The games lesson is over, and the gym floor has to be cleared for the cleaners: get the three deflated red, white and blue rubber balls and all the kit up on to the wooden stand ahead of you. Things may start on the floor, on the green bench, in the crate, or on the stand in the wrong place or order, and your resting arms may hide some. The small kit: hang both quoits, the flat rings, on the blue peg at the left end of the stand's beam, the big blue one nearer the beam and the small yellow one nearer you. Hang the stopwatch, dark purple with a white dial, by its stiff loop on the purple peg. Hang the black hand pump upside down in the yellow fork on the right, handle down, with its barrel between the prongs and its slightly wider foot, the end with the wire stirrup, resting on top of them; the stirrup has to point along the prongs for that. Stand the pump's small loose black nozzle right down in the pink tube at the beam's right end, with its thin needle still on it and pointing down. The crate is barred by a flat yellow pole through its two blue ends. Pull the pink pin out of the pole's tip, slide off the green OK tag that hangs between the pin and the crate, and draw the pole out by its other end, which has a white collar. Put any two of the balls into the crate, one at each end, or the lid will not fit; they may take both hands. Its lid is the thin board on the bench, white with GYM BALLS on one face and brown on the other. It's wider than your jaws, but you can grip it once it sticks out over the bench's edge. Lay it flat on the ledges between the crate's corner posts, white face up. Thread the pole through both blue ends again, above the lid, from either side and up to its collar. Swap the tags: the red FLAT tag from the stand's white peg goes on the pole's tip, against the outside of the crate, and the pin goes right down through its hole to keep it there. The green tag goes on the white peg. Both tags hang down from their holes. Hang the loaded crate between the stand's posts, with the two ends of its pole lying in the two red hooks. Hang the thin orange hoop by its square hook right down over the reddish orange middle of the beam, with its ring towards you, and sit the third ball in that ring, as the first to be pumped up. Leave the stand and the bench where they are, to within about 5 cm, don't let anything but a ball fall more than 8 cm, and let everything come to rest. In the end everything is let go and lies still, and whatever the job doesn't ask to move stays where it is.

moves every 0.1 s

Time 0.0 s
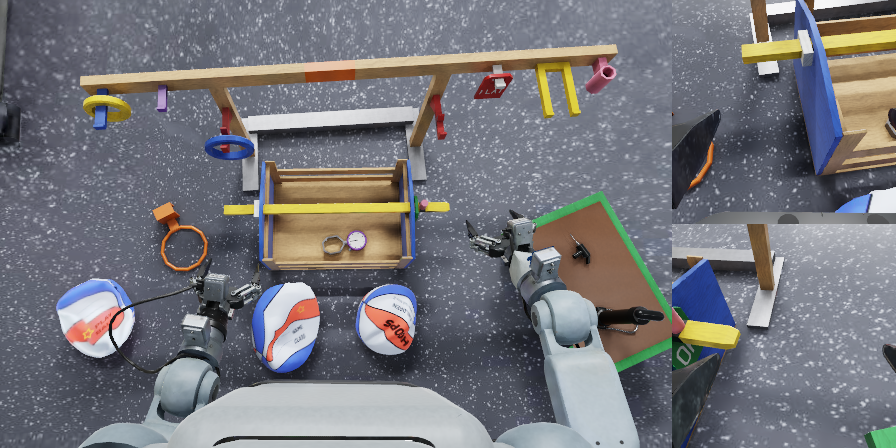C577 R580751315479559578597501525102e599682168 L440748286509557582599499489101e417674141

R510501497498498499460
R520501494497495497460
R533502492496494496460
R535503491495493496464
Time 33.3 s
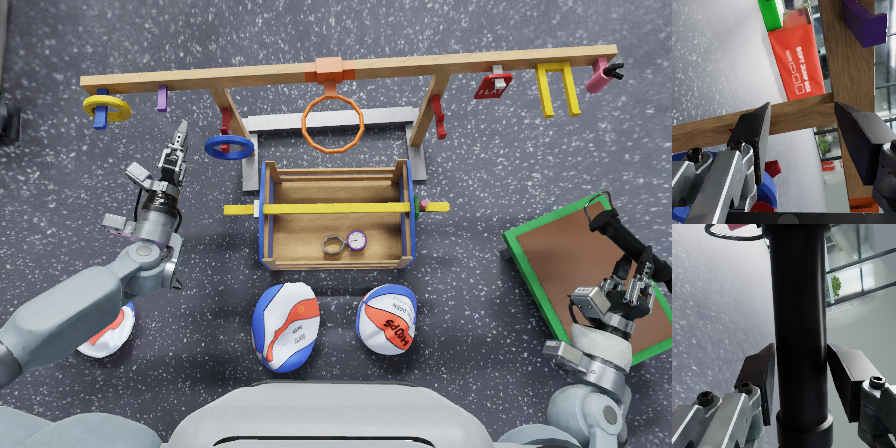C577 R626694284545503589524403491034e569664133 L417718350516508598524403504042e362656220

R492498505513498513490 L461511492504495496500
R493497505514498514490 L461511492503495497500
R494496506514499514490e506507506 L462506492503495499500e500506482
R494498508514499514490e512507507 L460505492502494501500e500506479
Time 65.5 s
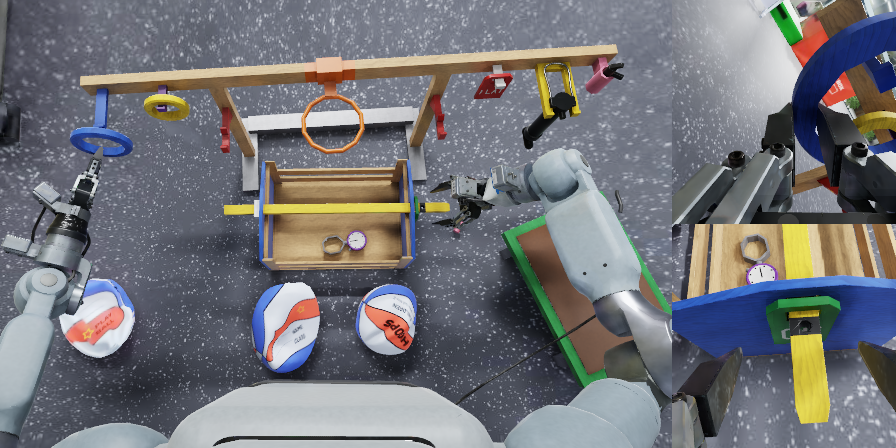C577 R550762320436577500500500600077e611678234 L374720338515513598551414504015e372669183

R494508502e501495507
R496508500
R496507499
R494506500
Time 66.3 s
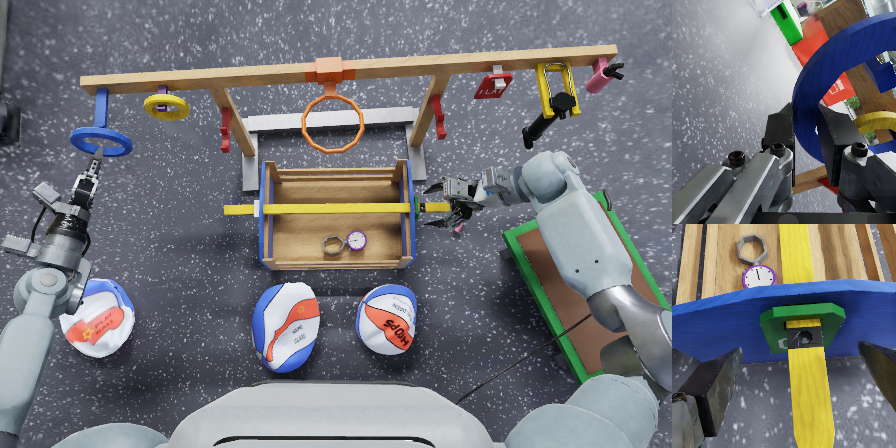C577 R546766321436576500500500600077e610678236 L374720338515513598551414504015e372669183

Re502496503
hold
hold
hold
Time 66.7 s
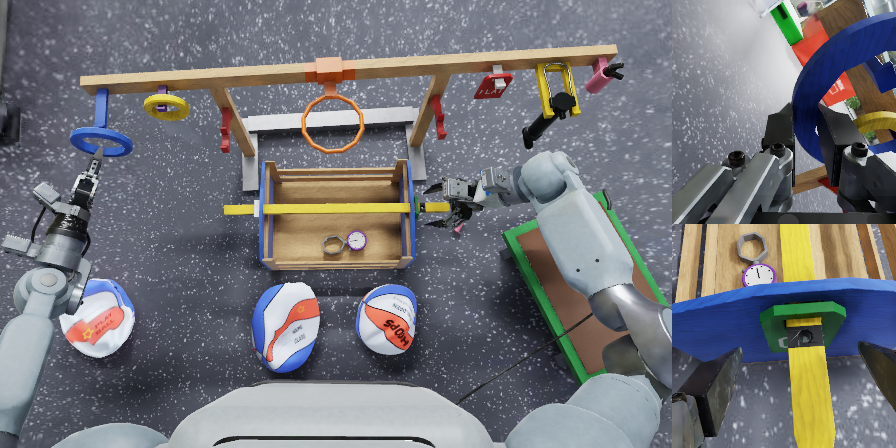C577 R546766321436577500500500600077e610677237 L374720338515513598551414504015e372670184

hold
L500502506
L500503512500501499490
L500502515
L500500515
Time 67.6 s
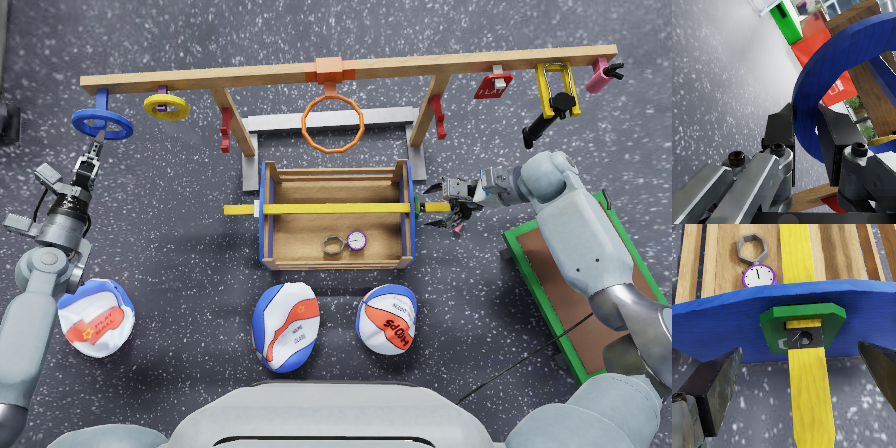C577 R546766321436577500500500600077e610677237 L373720348516513598551414503015e373674192

L500500515
L500500515
L500501515
L501501515
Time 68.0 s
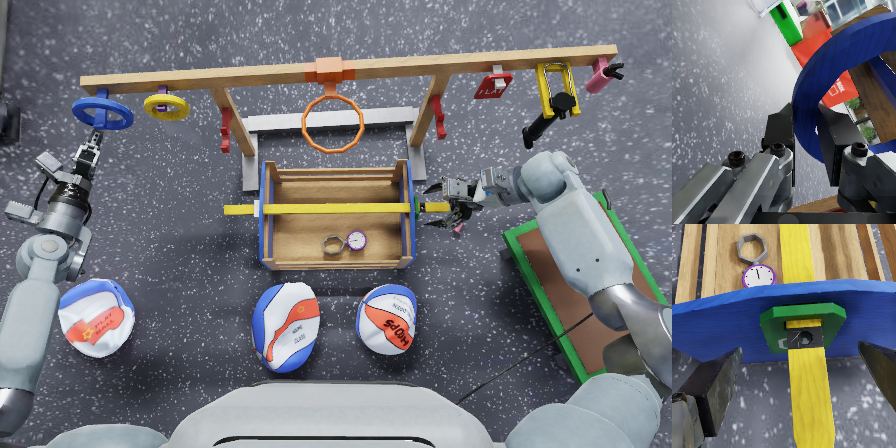C577 R546766321436577500500500600077e610677237 L373720354516513598551414503015e374676197

L501500515
L500500515
L500500509e506508508
L501505505e506508505
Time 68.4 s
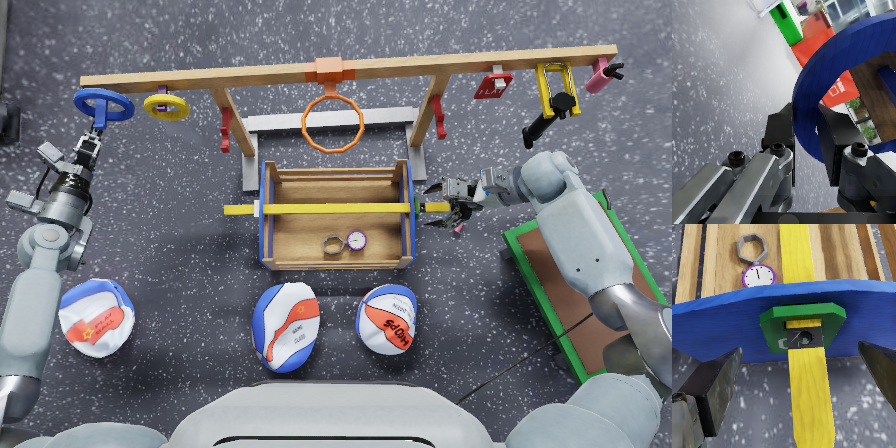C577 R546766321436577500500500600077e610677237 L373721359516513598551414503015e375679201

L500507504
L501507504
L502507502
L502507501
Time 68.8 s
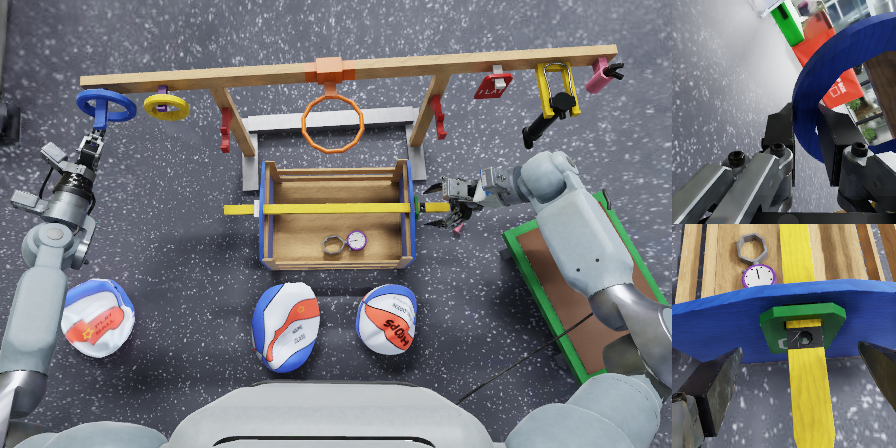C577 R546766321436577500500500600077e610677237 L372723360515513598551414504015e376680203

L501507500
L502507500
L502505501
L502502501
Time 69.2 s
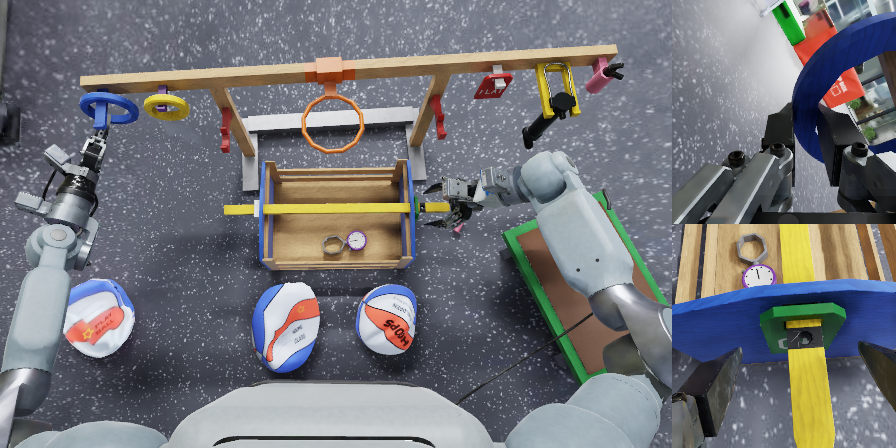C577 R546766321436577500500500600077e610677237 L372726360516513598551414504015e377681203

hold
hold
hold
hold
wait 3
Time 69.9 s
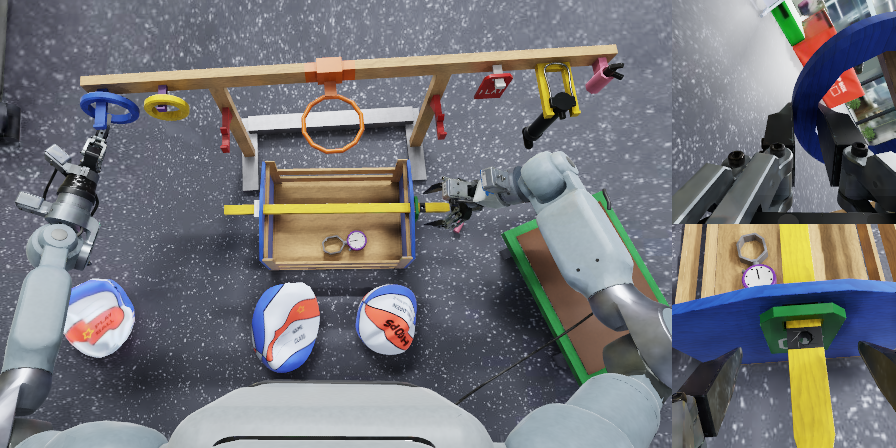C577 R546766321436577500500500600077e610677237 L373726360516513598551414503015e377681204

R495505500 L500499500501500500520
R491511501499499500500 L500499500501500500520
R487514501 L500501500500500500516
R488513502500498500500
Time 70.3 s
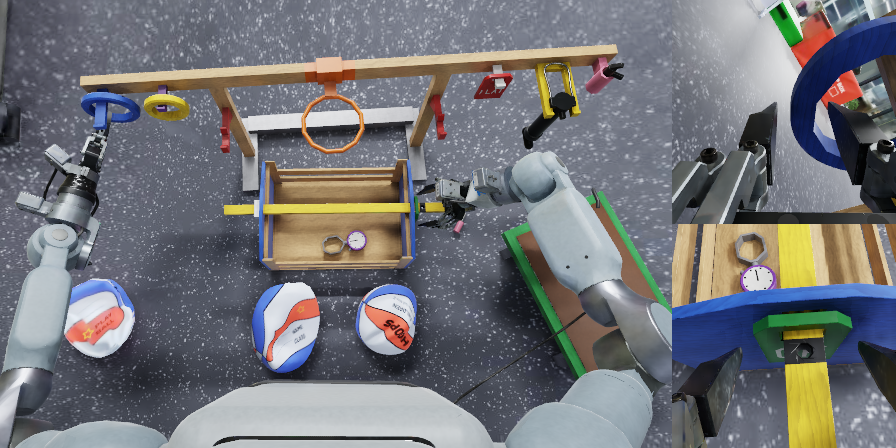C577 R543770321436577499498500600077e607679239 L373726360516512598551414503033e377682204

R493508501500499500467
R497503500500500500467
R500500501500500500476
R500500500500500500489
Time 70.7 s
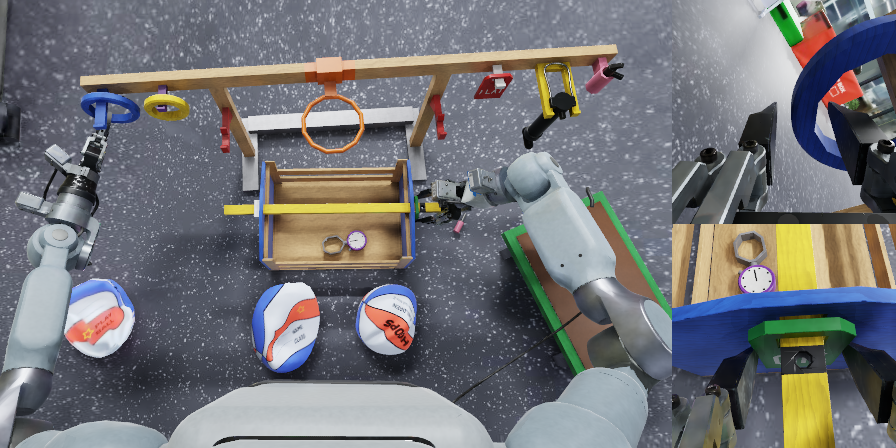C577 R542772321436577499498500600056e606680240 L373726360516512598551414503033e377681203

R500500500500500500489
R500500500500500500489
L498499491
L497498482
L495496474
L495494472
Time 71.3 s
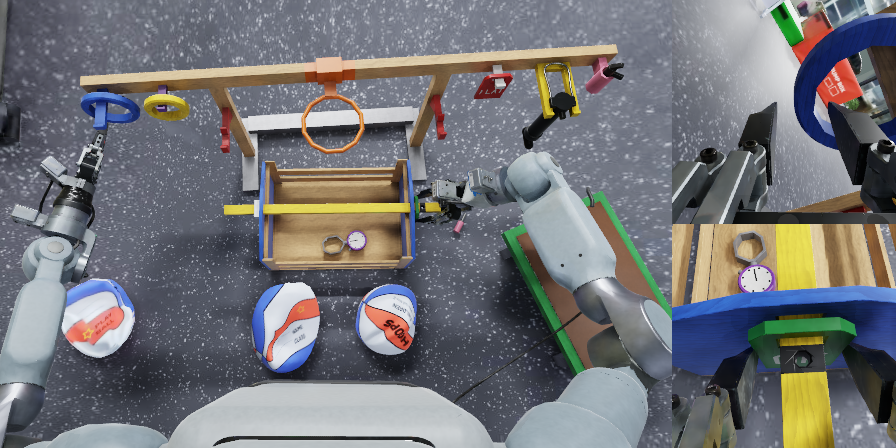C577 R542772321436577499498500600056e606680240 L371726352515512598550414503033e376679197

L496494474
Re503495503 L497495478
R506499500e505494503 L499496488
R514499499 L500497496
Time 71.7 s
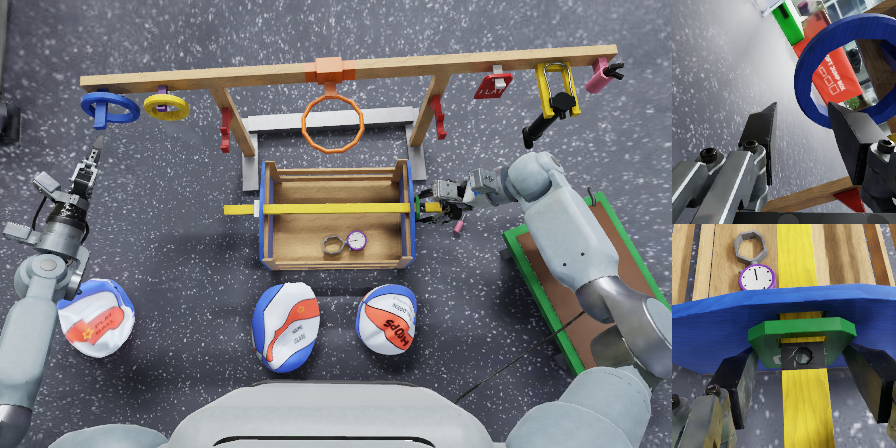C577 R543771321436577499498500600056e607678240 L370725345516513598550414503033e374675191

R522500500 L501496500
R526500501 L500497500
R529500502 L500498500
R529499502 L500498501
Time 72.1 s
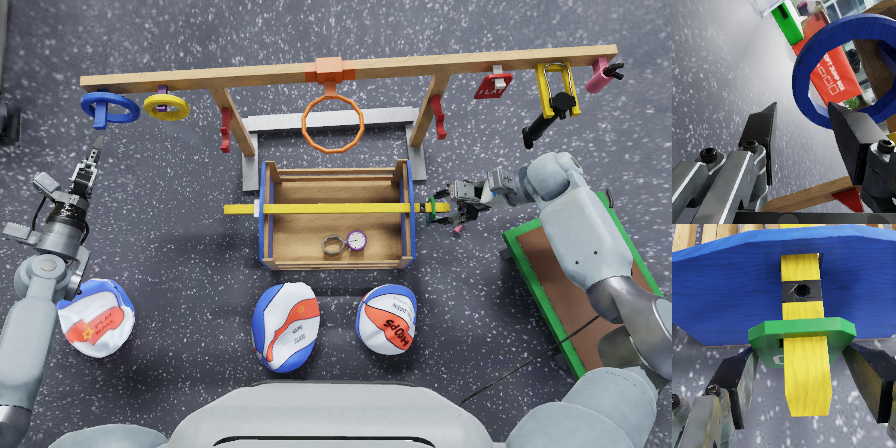C577 R553772321436577498497500600056e609677240 L370724345516513598551414503033e374675191

R518499502 L500498501
R516499502
R515499502
R517499502e504491505
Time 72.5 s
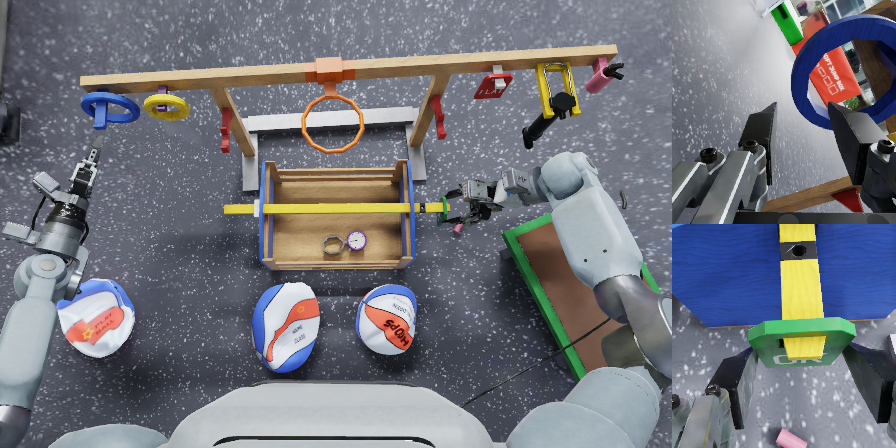C577 R558772321436577498497500600056e610676240 L370724345516512598551414503033e374675191

R513499502e505491505
R511501501
R508500501
R508500501
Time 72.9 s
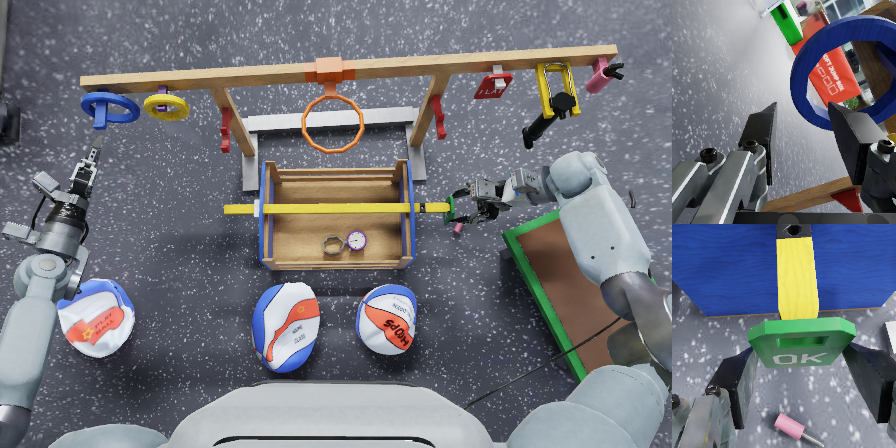C577 R563771322436577498497500600056e611673242 L370724345516512598551414503033e374675191

R508500501
R509500501
R508499501
R505499501e503493504
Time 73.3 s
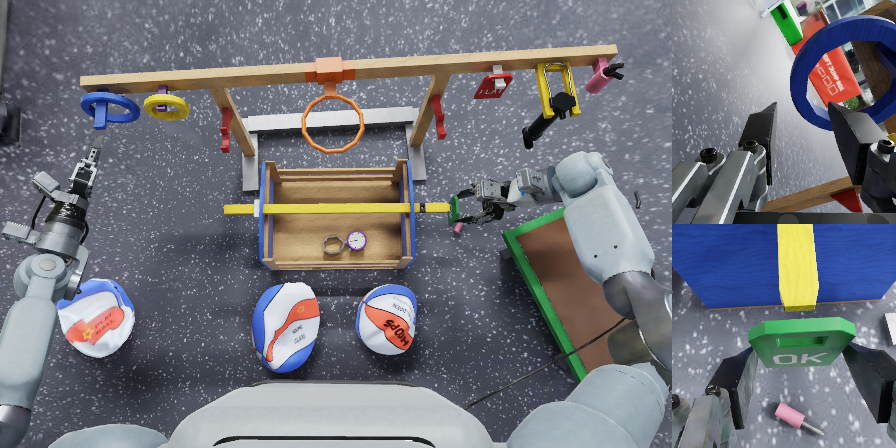C577 R566772322436576498498500600056e611673242 L370724345516512598551414503033e374675191

R502499501e503494504
R502500500
hold
hold
hold
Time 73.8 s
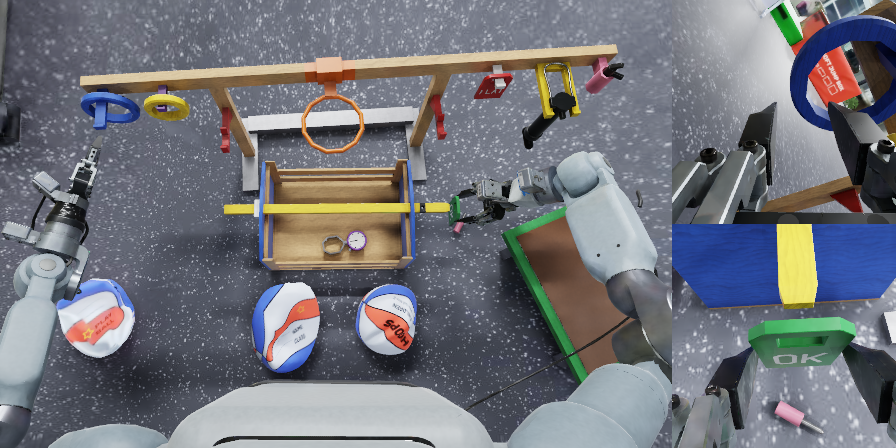C577 R566771322436577498498500600056e612672242 L370724345516512598551414503033e374675191

hold
hold
hold
R504498490504498500490 L510499498501498500507
R508496480508497500490 L519498497502496500507
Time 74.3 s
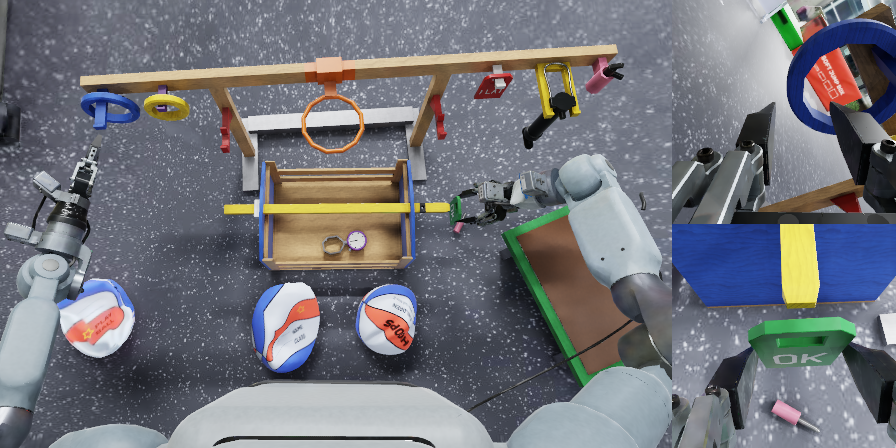C577 R568771320436577501497495600056e614670239 L372723345513511599551414503037e375676190

R510498469511495498490 L531499495502496499500
R507498467514492498490 L534497495503495499500
R501500471514490497490 L536497495503495499500
R498504478514489494490 L537498495503496499500
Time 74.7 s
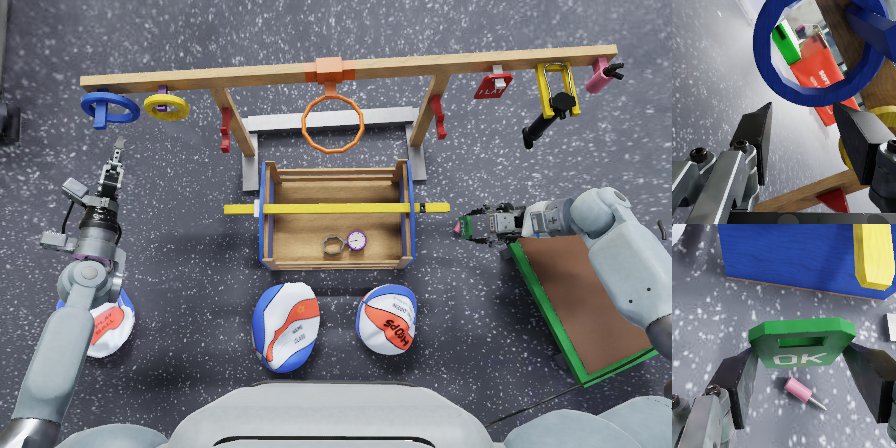C577 R572771310439579511485476596056e623663226 L384722344505507600551414503039e381681185

R492505486514488494490 L536497495503496499500
R491507490513488494490 L536498495503495499500e523519491
R491509492512489493490 L536497496503495499500e525520492
R492510492512489493490 L535497497503495499500
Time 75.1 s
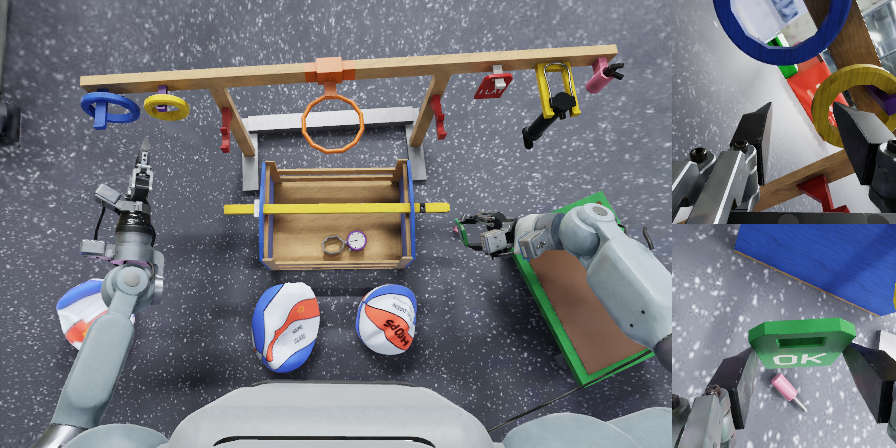C577 R570774307445582518466459585056e626660221 L397721342497502600550414503039e389688183

R492510493513488493490 L529496508503496499500
R492510492513488492490 L524498518502497499500
R492510492513489492490 L511498523
R492510492513489493490 L503501523
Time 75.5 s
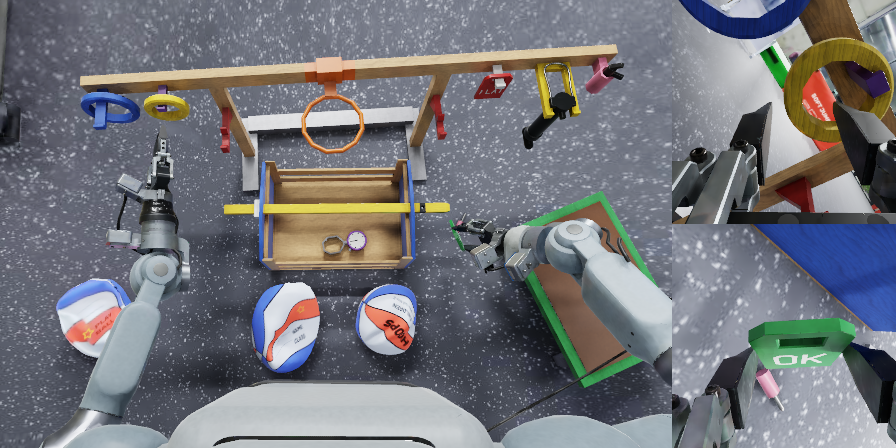C577 R568777306451583526448448568056e627659218 L404719349494499600550413502039e394694188

R492510492512489493490 L499503513
R493510493512489493490 L500503504
R492510494513489493490 L501505499
R494511493513489492490 L501504499
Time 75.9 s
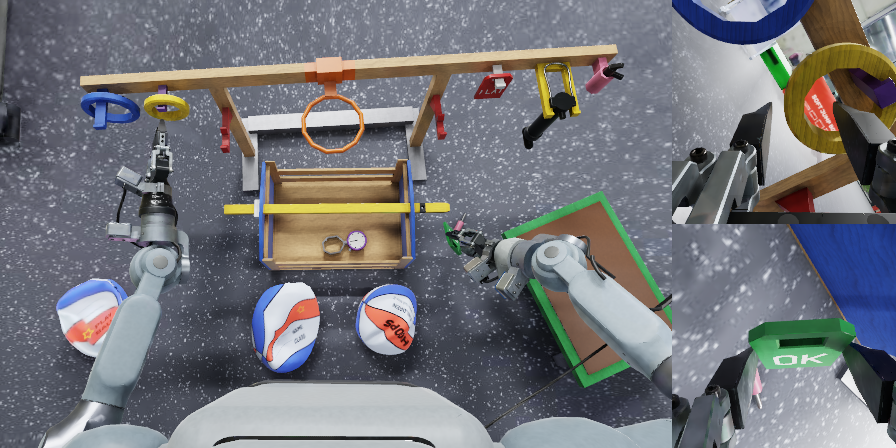C577 R566781304456582535432443547056e627659215 L404719352493499600550413502039e395694190

R493510492512489492490 L501503499
R493510492512489492490 L501503499
R493510494513490491490 L501503500
R492511494512490491490 L501502500
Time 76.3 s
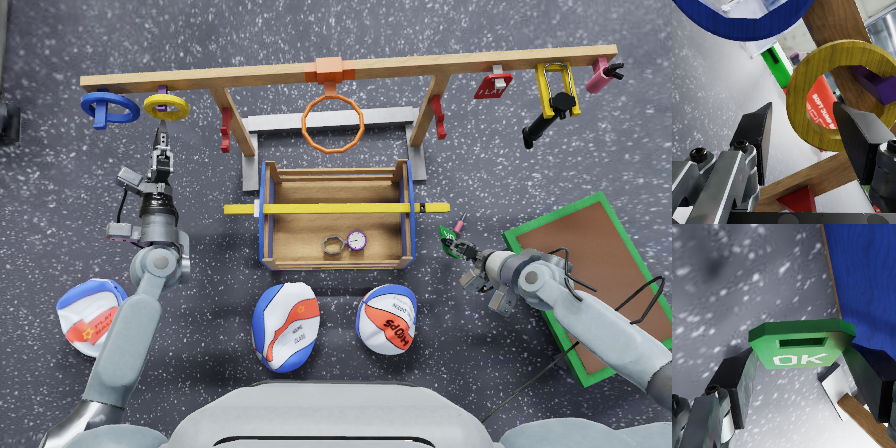C577 R565785303461580545419447524056e627660214 L404719352494499600550413503039e395695190

R491510494511491490490
R493509496512492488490
R492508495511493488490
R492509495511494487490
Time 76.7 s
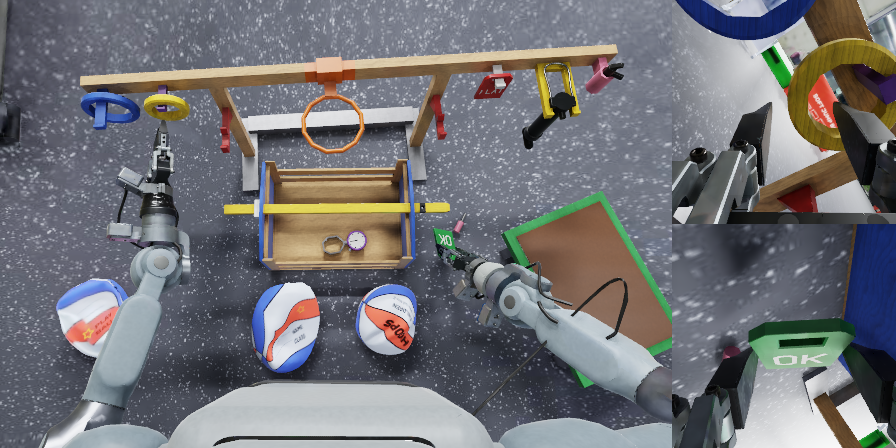C577 R563788302468578554410458507056e626663213 L404720352494500600550413503039e395695190

R492509497511494487490
R491509496510494487490
R493508496511494487490
R493508496511493487490
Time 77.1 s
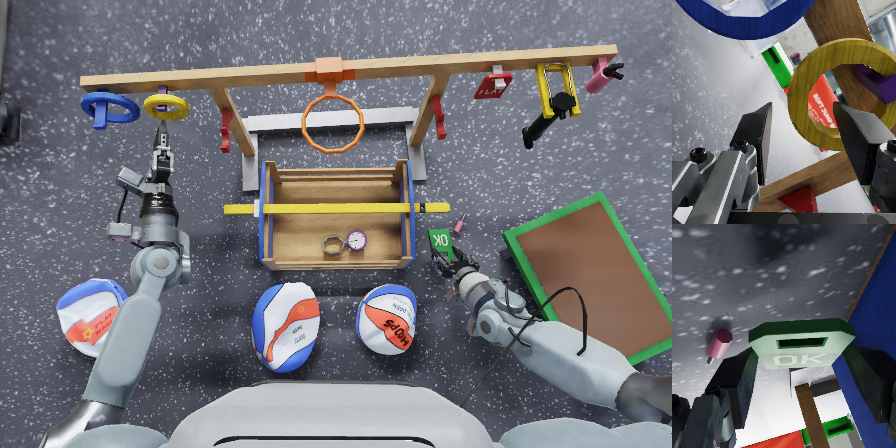C577 R561791302479572566402480491056e622669213 L404720352494500600550413503039e395695190

R495511495510494487490
R496510497511495487490
R496515497508496490490
R498519496504497493490
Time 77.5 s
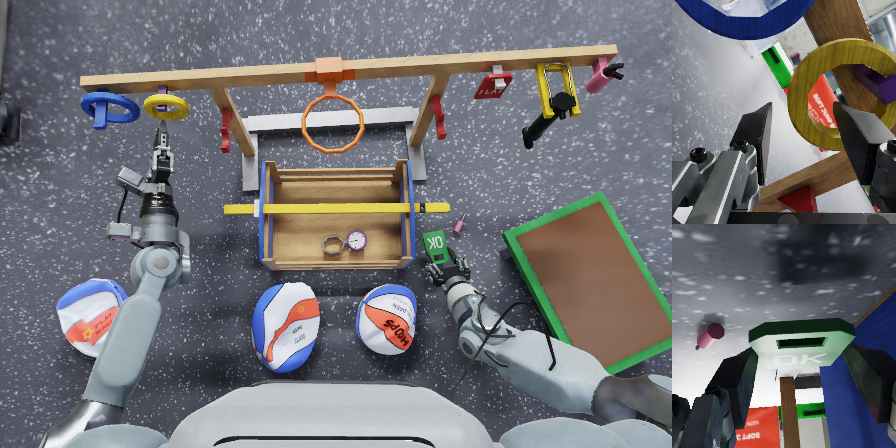C577 R559796301485565574402498482056e618675212 L404719352494500600550413503039e395695190

R501512498502499496490e491511495
R501510499e493509495
R501511500
R501510501
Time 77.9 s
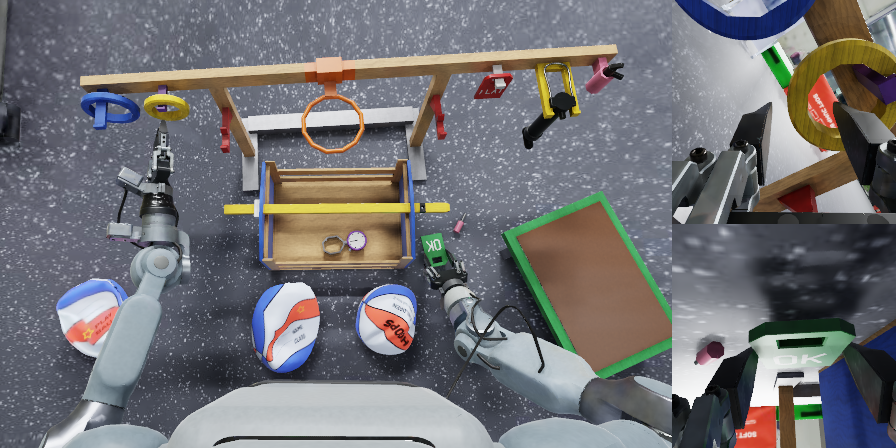C577 R559801301486565575402500481056e615679212 L404719352494500600550413503039e395695190

R501505501
R501504501
R500506501
R500507501
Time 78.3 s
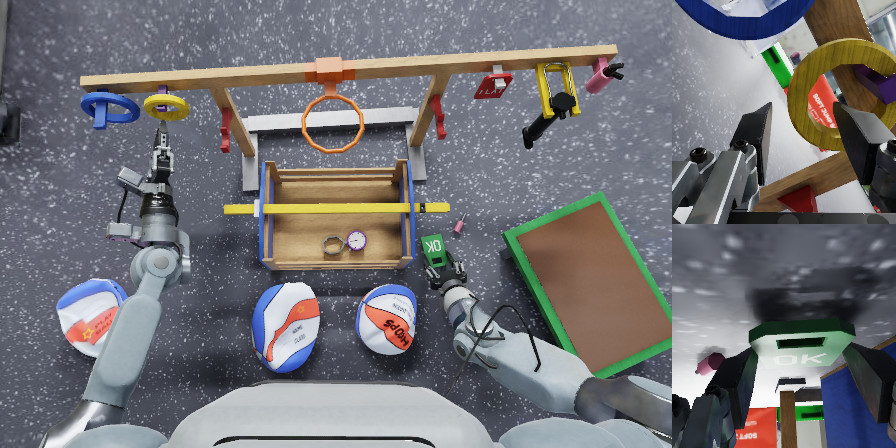C577 R559803301486565575402500481056e613681212 L404719352494500600550413503039e395695190

R500507501
R500505501
R499503501
hold
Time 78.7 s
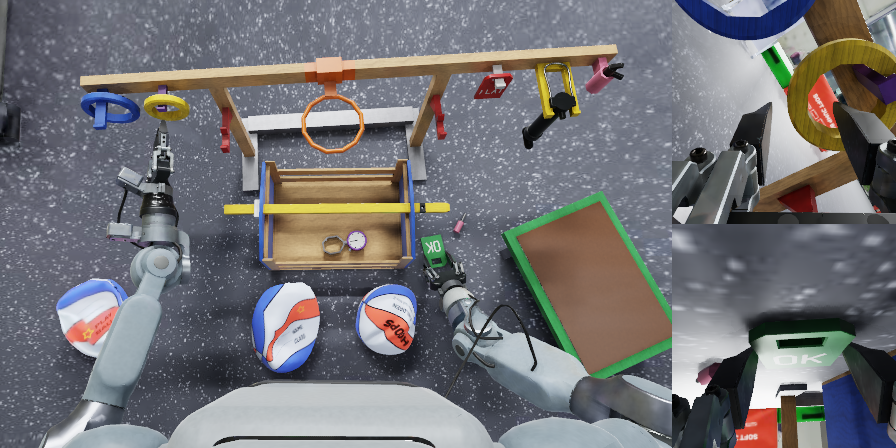C577 R560805301486565575402500481056e612682212 L404719352494500600550413503039e395695190

hold
hold
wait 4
R500499500501500500520 L501502503500496500500
R500499500501500500520 L502504506500493501500
